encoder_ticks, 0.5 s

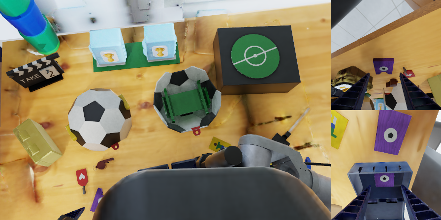R joints -20 -45 52 -133 -41 85 60, 151 -87 53, -5 19 -98, -98 -18 1, 63. L joints 65 19 -17 -143 13 42 -71, 80 196 47, 38 -13 -92, 32 95 0, 62. Camera 139 2 888, 26 -1 -97, -4 -100 0
1825,1532,2638,538,1578,3013,2727,63,2792,2260,1854,421,2195,2524,1242,62

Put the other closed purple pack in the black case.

2006,1362,2477,491,1538,2885,2719,64,2792,2260,1854,421,2195,2524,1242,62
